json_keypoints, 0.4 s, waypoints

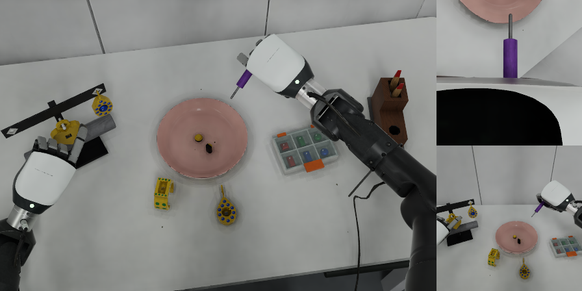R 646 -107 159, 45 28 -85, 42 77 47, 15, tips -57 136 171, -53 173 165, -41 122 106, -58 127 97, -85 124 93. L 532 286 123, 87 -15 -47, 27 -66 70, 85, tips -4 99 189, -5 206 180, 5 124 115, 23 129 113, 45 130 116. Camera -3 63 1093, 45 -7 -89, -14 -99 0
{"right": {"points": [592.1, -140.1, 260.5, 638.7, -120.4, 150.3, 653.4, -93.5, 166.8], "thumb": [-57.2, 136.0, 170.9], "index": [-52.6, 173.1, 165.3], "middle": [-40.6, 121.6, 105.6], "ring": [-58.4, 127.0, 97.1], "little": [-85.3, 124.1, 92.7]}, "left": {"points": [427.5, 303.3, 179.5, 546.0, 251.4, 160.1, 517.9, 320.0, 86.4], "thumb": [-3.6, 99.2, 189.3], "index": [-5.3, 205.7, 179.7], "middle": [4.7, 123.6, 114.6], "ring": [23.5, 129.3, 112.5], "little": [44.6, 130.1, 116.3]}}

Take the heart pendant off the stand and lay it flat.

{"right": {"points": [592.0, -140.0, 260.4, 641.8, -114.6, 153.7, 650.2, -99.1, 163.2], "thumb": [-57.3, 135.9, 170.9], "index": [-52.4, 172.3, 165.1]}, "left": {"points": [459.3, 311.0, 176.7, 578.5, 260.4, 157.8, 549.9, 328.0, 83.9], "thumb": [-3.6, 99.3, 189.3]}}
